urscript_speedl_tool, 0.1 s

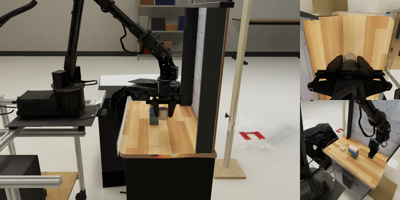R 39 279 657, -1 100 0, -100 -1 -2, 29. Camera 359, 0 35 94, 100 0 0

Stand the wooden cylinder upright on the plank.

speedl(in_tool([-0.002, 0.001, 0.011, 0.00, 0.00, 0.00]), a=5)
rq_move(166)
